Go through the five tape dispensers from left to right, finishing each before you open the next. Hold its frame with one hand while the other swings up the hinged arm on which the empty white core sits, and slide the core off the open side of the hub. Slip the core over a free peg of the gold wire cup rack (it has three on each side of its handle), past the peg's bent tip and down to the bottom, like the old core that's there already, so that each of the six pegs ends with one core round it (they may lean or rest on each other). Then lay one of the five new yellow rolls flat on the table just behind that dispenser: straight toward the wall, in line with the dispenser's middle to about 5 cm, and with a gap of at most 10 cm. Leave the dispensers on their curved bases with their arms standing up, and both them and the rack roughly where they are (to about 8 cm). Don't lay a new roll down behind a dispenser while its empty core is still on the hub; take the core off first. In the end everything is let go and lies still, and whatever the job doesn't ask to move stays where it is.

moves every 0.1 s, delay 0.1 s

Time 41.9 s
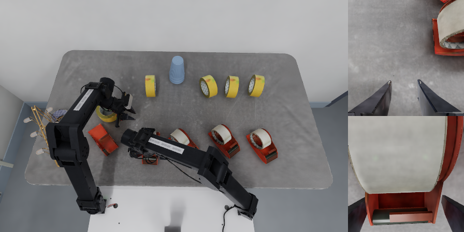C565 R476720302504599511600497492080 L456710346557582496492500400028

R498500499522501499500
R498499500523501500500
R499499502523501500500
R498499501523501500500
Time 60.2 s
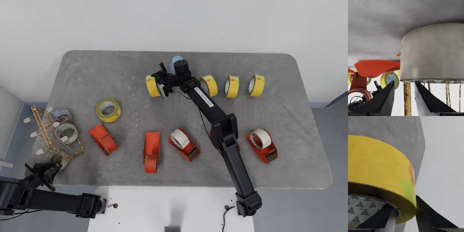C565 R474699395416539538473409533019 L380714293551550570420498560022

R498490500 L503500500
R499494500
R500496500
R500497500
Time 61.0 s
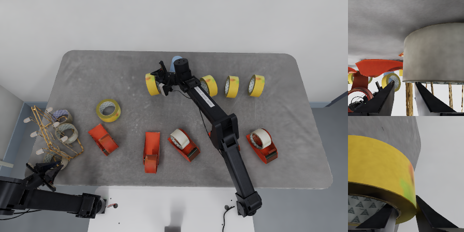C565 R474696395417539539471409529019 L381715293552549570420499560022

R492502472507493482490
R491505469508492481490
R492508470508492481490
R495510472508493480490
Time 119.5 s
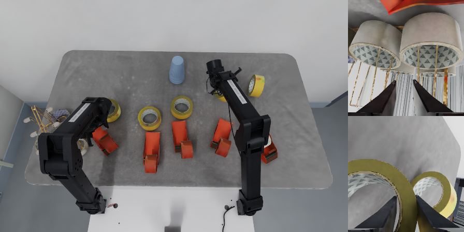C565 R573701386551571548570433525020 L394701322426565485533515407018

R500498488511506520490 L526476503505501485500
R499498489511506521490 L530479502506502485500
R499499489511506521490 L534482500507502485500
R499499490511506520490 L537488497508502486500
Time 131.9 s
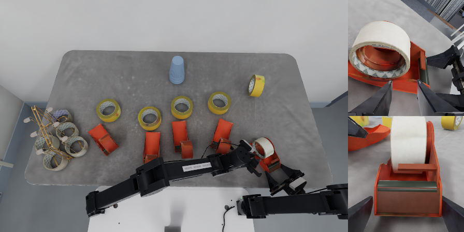C565 R611723289456528585589501546069 L593710296587545521542456420027

R499499501500501501486 L500495499
R500499501500501501485 L500495499
R500499501500501501485 L500496499
L500498499
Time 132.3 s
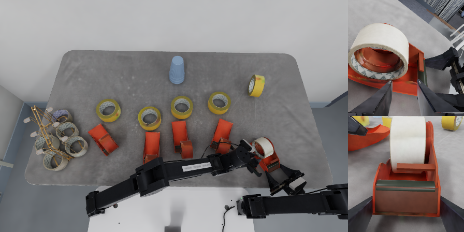C565 R611723289456528585589501546069 L593709296587544521541457420027

hold
hold
hold
hold
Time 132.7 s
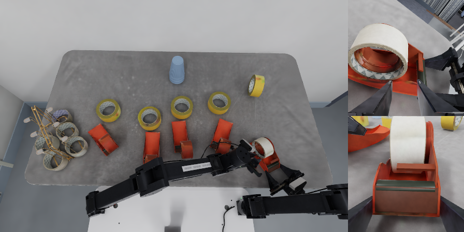C565 R611723290456528585589502545069 L593709296587544521541457420027

hold
hold
L505503501500504500500
L509505504500508500500
L515512506500506501500
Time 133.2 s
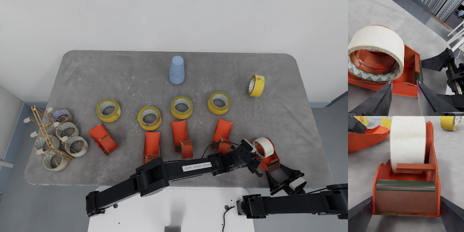C565 R611723290456528585589502545069 L595707296589542517536456418027

L517520507
L516520503
L514517502
L510513501
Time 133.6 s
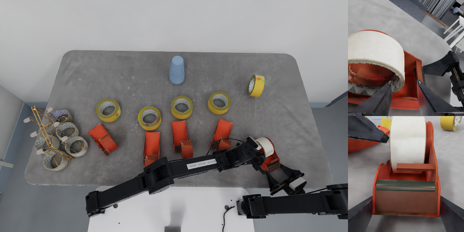C565 R611722290456528585589502545069 L602711298589542515535457417027

L506512501
L502510500
L500508500
L500507500499500501473
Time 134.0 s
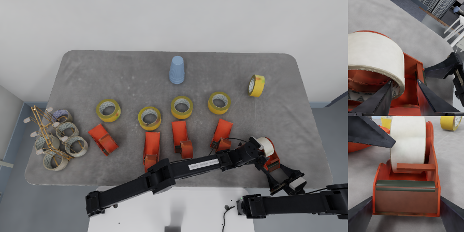C565 R611722290456528585589502545069 L603712299589543515535457417027

L500507500499500501473
L500508500499500501487
L500507499
L500505499
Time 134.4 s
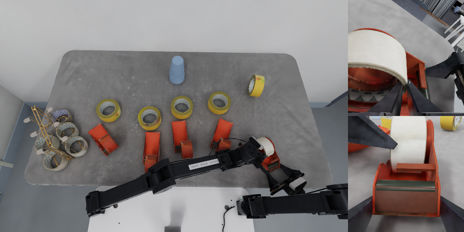C565 R611723290456528585589502545069 L603713299589543515535457417005

L500504498
L500494497493500498496
L500484495487501495496
L501477492483501493496
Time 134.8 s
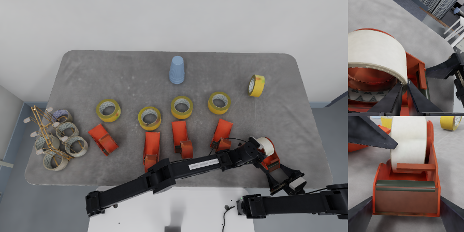C565 R611723290456528585589502545069 L603712299589543514536451420005

L502471490483502492496
L504467486483502491496
L505466484482503490496
L506468481482504489496
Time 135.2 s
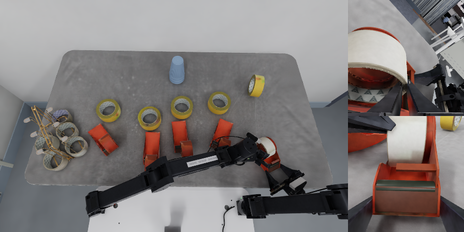C565 R611722290456528586589502545069 L604705298592538507533433433005

L506471480482504489496
L506474478482504490496
L506477477482504491496
L507480475482505491496
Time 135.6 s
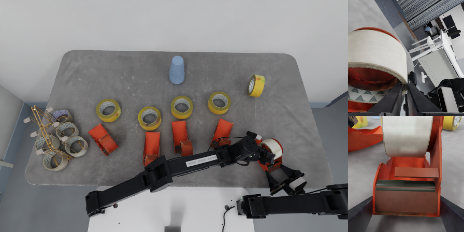C565 R611723290456528585589502545069 L605697295596527501524417449005

L507482474482505492496
L506486475482504492496
L505491477483503493496
L503496484488502496496
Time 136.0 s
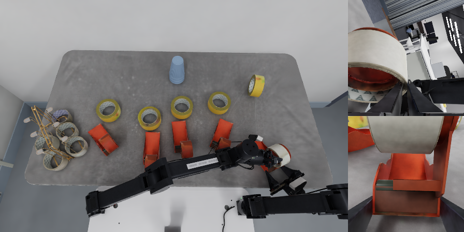C565 R611723290456528585589502545069 L608691288599516494513406467005

L503498486489502497496
L503499488489502497496
L503499490489501496496
L502501494493500498496
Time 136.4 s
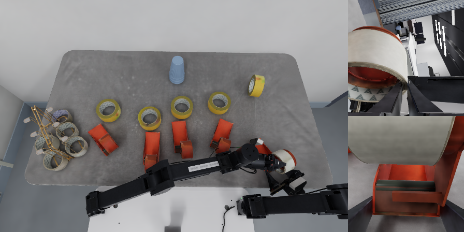C565 R611722290456528585589502545069 L609689284599510490508402480005

L502502495493500498496
L502502495492500497496
L503502493491500496496
L502502493492500497496
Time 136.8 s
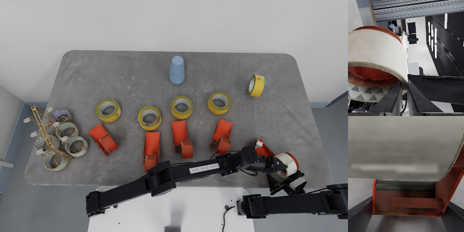C565 R611722290456528585589502545069 L610690281599505489503401490005

L501502496495499499496
hold
hold
hold
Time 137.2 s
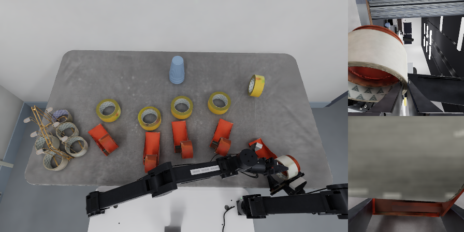C565 R611722290456528585589502545069 L610690280599503489502400494005

L493501498
L487501495
L477496491
L469493489500499502496
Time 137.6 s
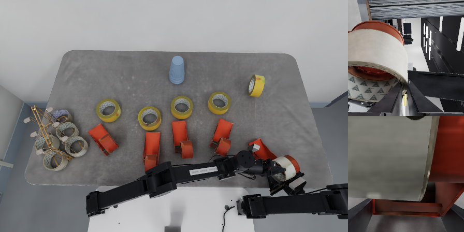C565 R611723290456528585589501546069 L605690278599504489503400494005

L474491492
R501500500500500500519 L475481498499497502496
R501500500500499499519 L471471503499495503496
R500501500500499499513 L470466506498493504496
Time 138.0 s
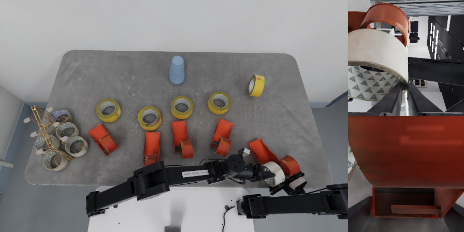C565 R611722290456527586589502545086 L594688275599511490510401496005

L469472508497493505496
R499502499 L467481509496493506496
R506499486500502499500 L466484510495494506496
R512497474500504499500 L465483512495494505496
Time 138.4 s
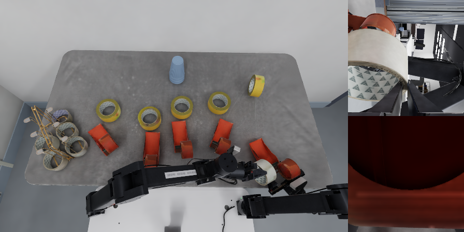C565 R612722289458527586590501544087 L581680276598518496518402502005

R521494474496501500500 L464483512495493504496
R525493481493496500500 L464485512494493504496
R529493491490493500500 L464486512493493503496
R530493496488492502500 L464486513493493503496
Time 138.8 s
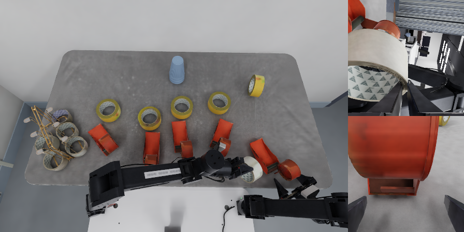C565 R623720281458535584589501545087 L567676279597525500525404512005

R530493504484492503494 L464487512494493503496
R529494507481493504494 L463487512494493503496
R526495513479495506494 L463488513493493502496
R524496517478498507500 L463489513493493502496
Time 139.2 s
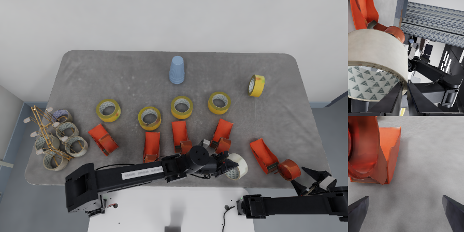C565 R636717284449551569584512553080 L554673282595530505528407522005

R519497523477501507495 L463489512493493502496
R517498526477503506500 L462489511494493503496
R513498530478506506494 L462489511494492503496
R511499531479508506500 L462491510493492502496
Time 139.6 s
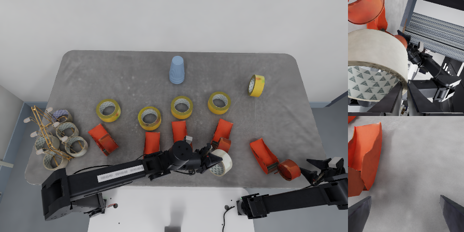C565 R643715294446565553583532546074 L540670286593535511530410533005

R508499533481510505495 L462492511493492502496
R507499534482510505500 L462492512493492502496
R505498535484511505495 L462491511493491502496
R502497535485512505500 L462493510493491503496
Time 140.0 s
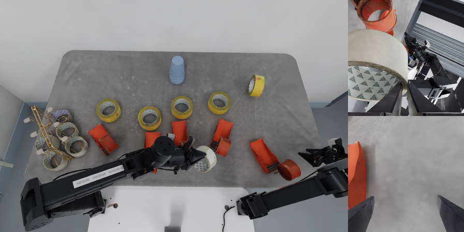C565 R645714308447573543585545528068 L526668290590539516529415544005

R500496534487513506494 L462493511494491503496
R499495535488514506495 L462494511494491502496
R496495535489515508492 L462494511494490502496
R493494535490515509494 L462495510493490502496
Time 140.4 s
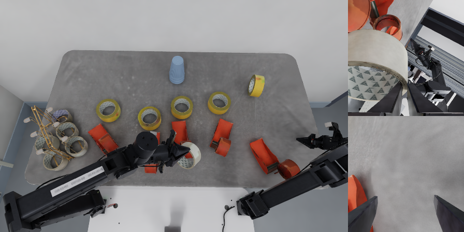C565 R644711321448576539584554506060 L512666294586545523526421555005

R489493535492515511492 L461495510493490502496
R486492535494515512495 L461495510493489502496
R484492534496516514492 L461495510494489502496
R484492534497516515494 L462494510494489502496
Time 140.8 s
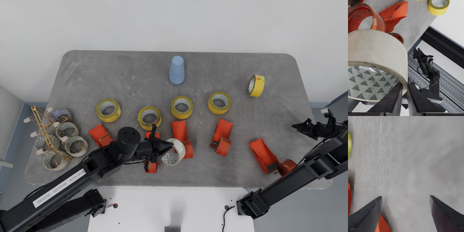C565 R638708333444572541573566485050 L497665299581550530521427565005

R486492536498515516494 L462494510494488502496
R487492537499515517500 L462494510494488501496
R490492538499514517500 L462494510494487501496
R493492539500514516500 L462494509494487501496
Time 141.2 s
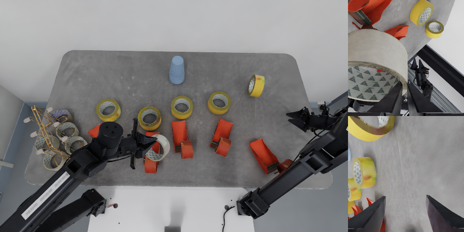C565 R632704346438561549553579470045 L484664304574555538511434574005

R495492540500513516500 L462495509495486501496
R497492541500512515500 L462495509495486501496
R499493541499511515500 L462495509495485500496
R499494541498511515500 L462494508495485499496
